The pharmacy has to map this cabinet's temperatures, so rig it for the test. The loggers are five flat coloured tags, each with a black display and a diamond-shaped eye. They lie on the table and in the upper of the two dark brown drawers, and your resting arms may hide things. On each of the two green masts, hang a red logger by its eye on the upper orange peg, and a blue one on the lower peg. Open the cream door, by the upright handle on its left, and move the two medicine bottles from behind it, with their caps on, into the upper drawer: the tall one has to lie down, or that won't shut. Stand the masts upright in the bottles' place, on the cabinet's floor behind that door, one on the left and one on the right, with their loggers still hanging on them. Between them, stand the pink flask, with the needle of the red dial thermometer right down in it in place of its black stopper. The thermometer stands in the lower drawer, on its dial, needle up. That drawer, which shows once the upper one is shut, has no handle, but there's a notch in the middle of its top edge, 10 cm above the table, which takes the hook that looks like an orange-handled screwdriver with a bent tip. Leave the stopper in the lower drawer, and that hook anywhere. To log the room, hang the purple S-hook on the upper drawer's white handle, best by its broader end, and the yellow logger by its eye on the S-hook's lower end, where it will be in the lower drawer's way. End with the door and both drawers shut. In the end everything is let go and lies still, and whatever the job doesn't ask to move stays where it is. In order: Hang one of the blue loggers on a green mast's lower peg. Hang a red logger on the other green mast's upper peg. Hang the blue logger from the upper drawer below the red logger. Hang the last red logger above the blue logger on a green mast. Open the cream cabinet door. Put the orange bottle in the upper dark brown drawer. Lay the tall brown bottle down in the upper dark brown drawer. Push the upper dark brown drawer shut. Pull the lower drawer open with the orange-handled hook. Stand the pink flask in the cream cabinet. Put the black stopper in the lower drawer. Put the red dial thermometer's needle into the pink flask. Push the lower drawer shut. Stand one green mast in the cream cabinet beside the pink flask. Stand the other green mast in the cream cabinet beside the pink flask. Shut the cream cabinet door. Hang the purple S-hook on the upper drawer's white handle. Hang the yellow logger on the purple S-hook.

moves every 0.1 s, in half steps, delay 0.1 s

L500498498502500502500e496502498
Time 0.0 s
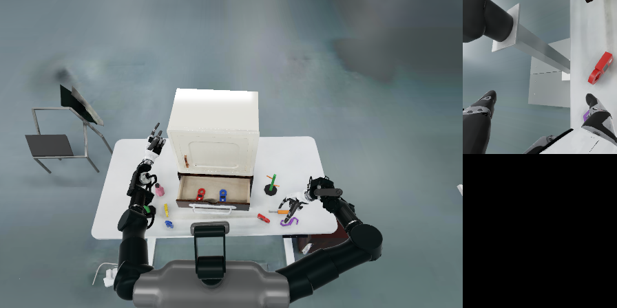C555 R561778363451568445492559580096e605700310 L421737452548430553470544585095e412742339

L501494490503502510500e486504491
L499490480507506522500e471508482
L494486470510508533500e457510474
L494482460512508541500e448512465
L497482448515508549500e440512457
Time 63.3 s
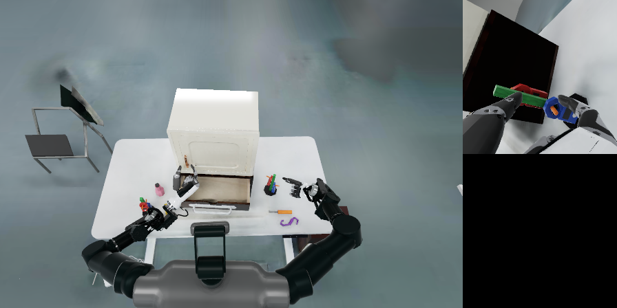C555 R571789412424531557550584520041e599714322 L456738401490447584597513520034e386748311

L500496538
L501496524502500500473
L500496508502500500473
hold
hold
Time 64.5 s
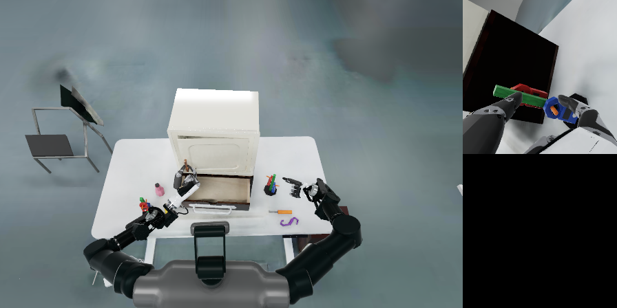C555 R571789412424531557550584520041e599714322 L456737400491440579595518524009e386749311

L511500441517494513496
L513500441517494513496
L517500441517494511496
L519502443517492511497
L519502449516492509497
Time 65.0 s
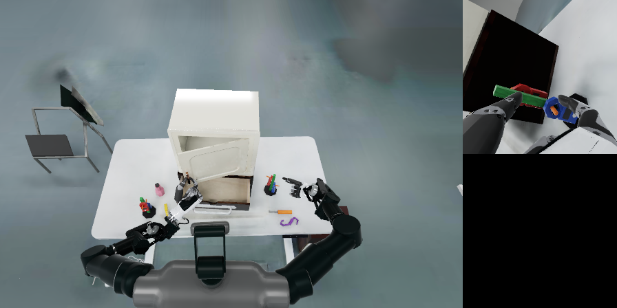C555 R571789412424531557550584520041e599714322 L460737385495426567591525534008e385750307

L519502453514494507497
L514502465510496505498
L511504475506498504498
L507504486502498502528e505512484
L502502494500500500528e503508488
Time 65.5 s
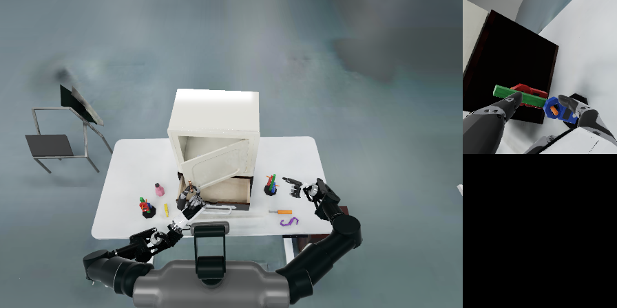C555 R571789412424531557550584520041e599714322 L463737376497419558587526541008e386752304

L500502498498500498515
hold
hold
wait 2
L503502490
L507502482500500502500
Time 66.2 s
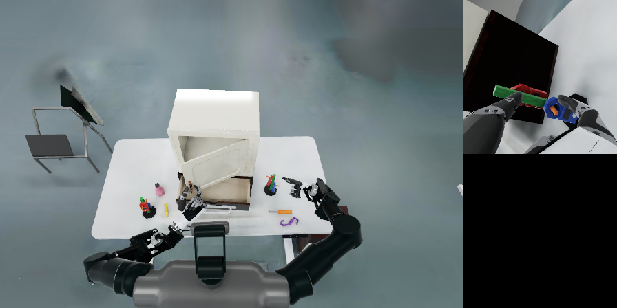C555 R571789412424531557550584520041e599714322 L464737375497419559587526541023e386753302

L508506466500504506495
L506508456501506510495
L482508459505510516490
L464504468507514518492
L469502482507510514500
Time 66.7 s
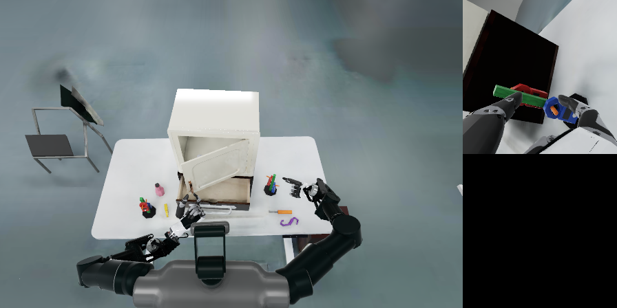C555 R571789412424531557550584520041e599714322 L463737366506418556588532536018e382749298

L475502487505508512500e479470483
L475502489505508510500e481472481
L472504490505506510500
L478502493505504510500
L482502495504504508500
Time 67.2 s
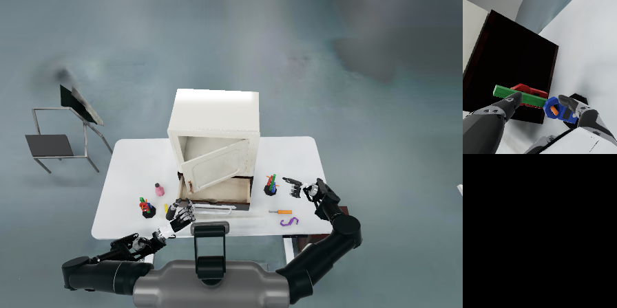C555 R571789412424531557550584520041e599714322 L457737362518416551587538531016e376741295

L486502495502502506500
L486502495502502506500
L486500495504504506500e495490488
L484500495504504506500e495490486
L486504497
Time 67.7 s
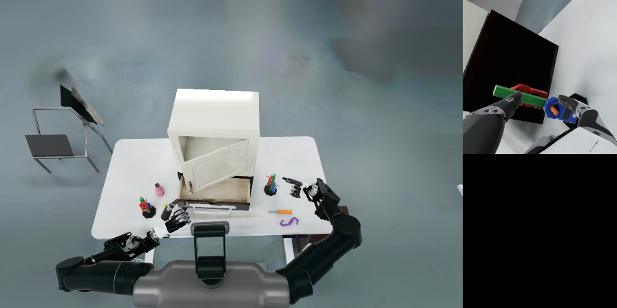C555 R571789412424531557550584520041e599714322 L454737361524415548586541529016e374737294

L492504500
hold
hold
hold
L493502510502500506500
L489502517503500510500
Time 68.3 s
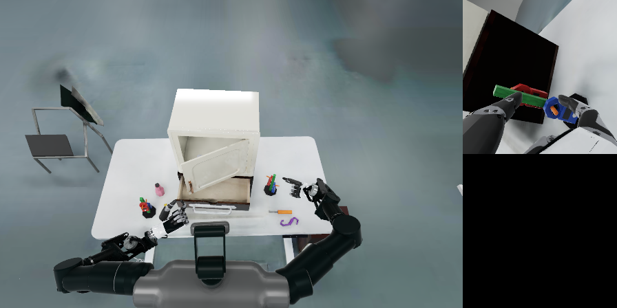C555 R571789412424531557550584520041e599714322 L453737361525416548586542529016e373735293

L480502535507498518500
L473504547511498525500
L467502558512498529500
L464502564512500533500
L478500539509500521500
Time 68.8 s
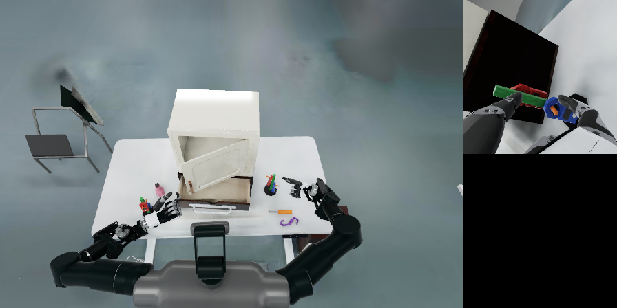C555 R571789412424531557550584520041e599714322 L447739371541419542576556533016e372731296

L498498528509502521500
L512502531509508527500
L533498526510512531500
L555496515510518531500e506478542
L570494498509522527500e508476544
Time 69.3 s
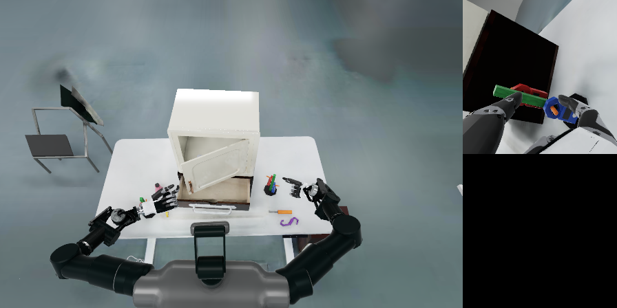C555 R571789412424531557550584520041e599714322 L450740378562429533563571533016e372728302

L573492490509522527500
L547492491505514516500
L541494476503514510500
L552502461503518512500
L548498465504516508500
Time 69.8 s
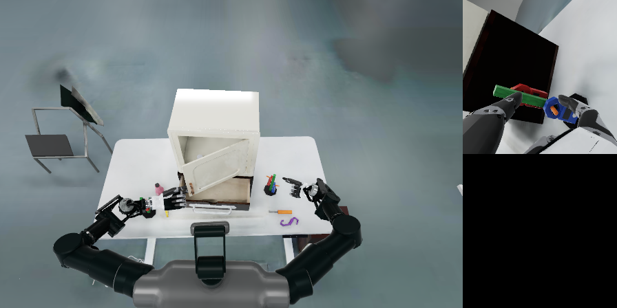C555 R571789412424531557550584520041e599714322 L464740375578441519554580528016e374724309

L546498463502514506500e505482518
L551500453500516506500e505480520
L549498453502518506500
L550498459502516506500
L560500457502518506500
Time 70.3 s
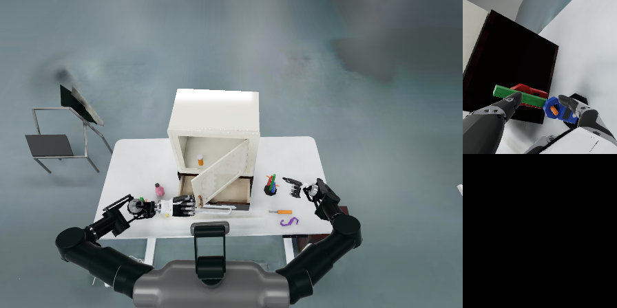C555 R571789412424531557550584520041e599714322 L476741365584446508552583521016e376722314

L558498459502518504500
L562498465500514504500e522496537
L568498468498512506500e526494543
L564496469498512506500
L567496478496508504500
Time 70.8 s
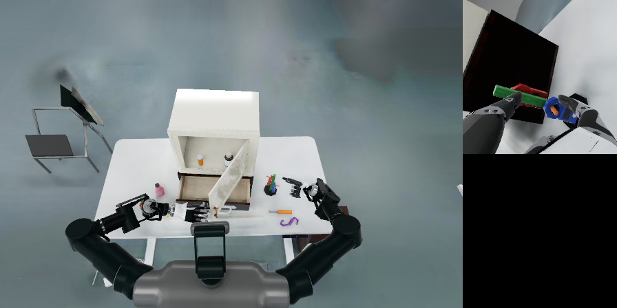C555 R571789412424531557550584520041e599714322 L491741356587451498549586514016e381723322

L573496484494504504500
L569496482494504502500
L569496488494504502500
L574496496492502504500e553502549
L570496500492500504500e554500545
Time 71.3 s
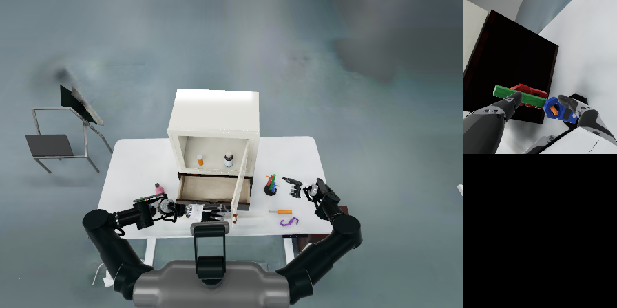C555 R571789412424531557550584520041e599714322 L507741354588453500546588508016e390726332

L568498504494500504500
L571498512492500504500
L565496512492502504500
L563494518492500504500
L565496526492500504500
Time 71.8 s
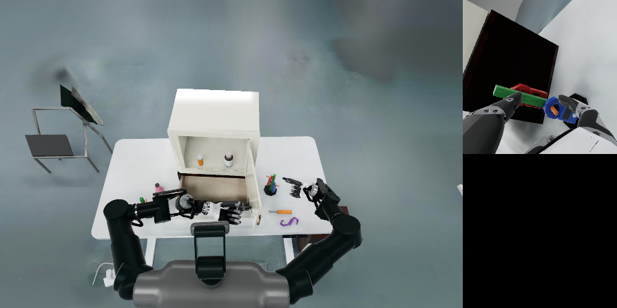C555 R571789412424531557550584520041e599714322 L524741357590457504543590501016e405727341

L551496519
L547496521494500502500
L550498529490498503500
L546496531492498504500
L537496524494500502500
